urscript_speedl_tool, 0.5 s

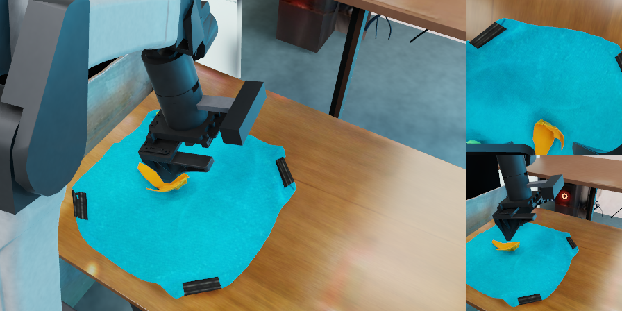R -85 536 433, 19 98 -9, -36 -2 -93, 74. Camera 610, 0 77 63, 100 0 0

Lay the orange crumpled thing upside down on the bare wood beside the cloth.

speedl(in_tool([-0.011, 0.004, 0.079, -0.14, 0.00, -0.05]), a=5)
rq_move(0)
